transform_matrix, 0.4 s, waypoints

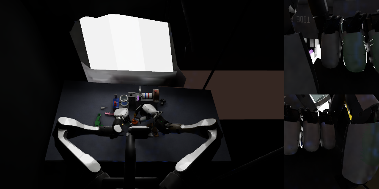R 407 23 91, -15 97 -20, -98 -17 -9, 9, tips 30 89 67, 32 55 71, 19 75 5, 35 73 -7, 50 72 -24. L 406 68 25, 19 -75 -63, 97 26 -2, 17, tips 39 -98 65, 37 -55 68, 19 -76 8, 34 -73 -5, 46 -74 -24. Camera -130 -3 1137, 57 -1 -82, 0 -100 2
right matrix: 0.120 -0.981 -0.151 0.407 -0.178 -0.171 0.969 0.023 -0.977 -0.089 -0.195 0.091; gripper: 0.009; thumb: 0.030 0.089 0.067; index: 0.032 0.055 0.071; middle: 0.019 0.075 0.005; ring: 0.035 0.073 -0.007; little: 0.050 0.072 -0.024
left matrix: -0.180 0.965 0.188 0.406 0.608 0.260 -0.750 0.068 -0.773 -0.021 -0.634 0.025; gripper: 0.017; thumb: 0.039 -0.098 0.065; index: 0.037 -0.055 0.068; middle: 0.019 -0.076 0.008; ring: 0.034 -0.073 -0.005; little: 0.046 -0.074 -0.024

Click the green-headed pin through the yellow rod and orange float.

right matrix: 0.099 -0.980 -0.170 0.400 -0.211 -0.188 0.959 0.021 -0.973 -0.059 -0.225 0.079; gripper: 0.000; thumb: 0.030 0.090 0.067; index: 0.032 0.055 0.072
left matrix: -0.175 0.966 0.190 0.406 0.601 0.258 -0.757 0.072 -0.780 -0.018 -0.626 0.025; gripper: 0.000; thumb: 0.039 -0.099 0.065
